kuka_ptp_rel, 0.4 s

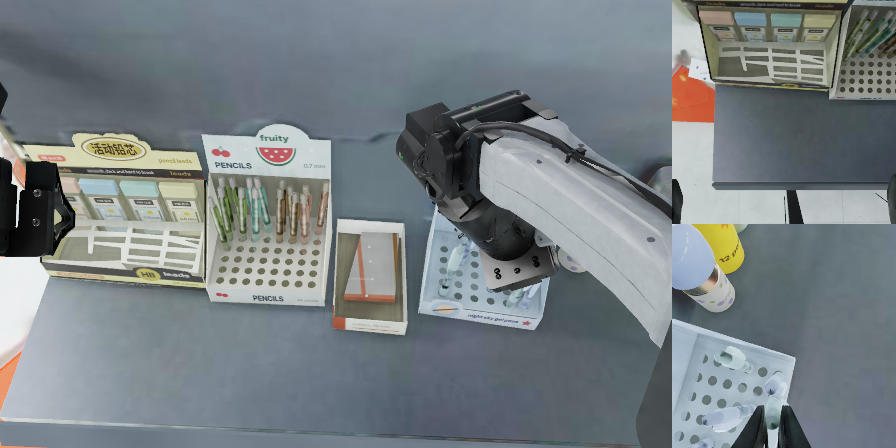R joints 25 108 90 -81 34 114, 330 -203 155, 11 -56 -82, -99 -8 -8, 9. L joints 12 76 98 -83 7 11, 276 287 324, 49 -2 -87, -1 -100 1, 98. Camera 10 16 706, 56 0 -83, 0 -100 0

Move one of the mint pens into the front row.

R: PTP_REL {A1 0.13, A2 1.19, A3 -0.44, A4 1.55, A5 0.12, A6 -0.21}
R: GRIP(0.0)
